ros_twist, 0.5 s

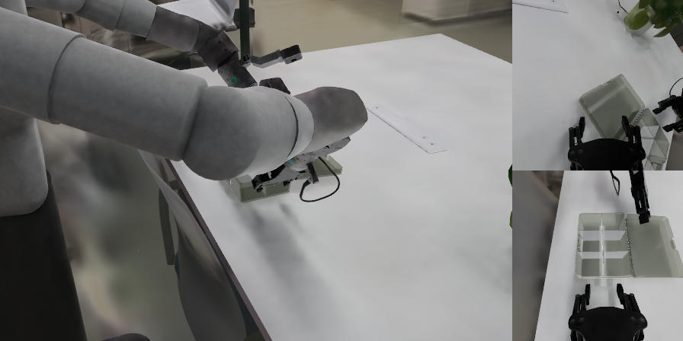R 461 -19 57, 0 65 -76, 100 1 0, 49. L 569 161 46, 33 -74 -59, -47 -67 57, 69. Camera 82 -830 613, 34 79 -51, 92 -39 0

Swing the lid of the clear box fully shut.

right_twist: {linear: {x: 0.000, y: 0.013, z: -0.014}, angular: {x: 0.00, y: 0.00, z: 0.00}}
right_gripper: {position: 0.049}
left_twist: {linear: {x: 0.000, y: -0.020, z: -0.005}, angular: {x: 0.00, y: 0.00, z: 0.00}}
left_gripper: {position: 0.070}
